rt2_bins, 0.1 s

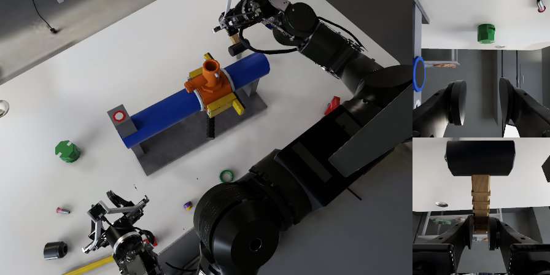R 469 -200 204, 71 -4 -71, 6 100 0, 22. L 224 337 166, 90 10 -42, -11 99 0, 38. Camera -6 206 852, 30 -21 -93, -58 -82 0

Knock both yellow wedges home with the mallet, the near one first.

0 125 129 127 127 129 126 237 128 128 128 128 128 128 137
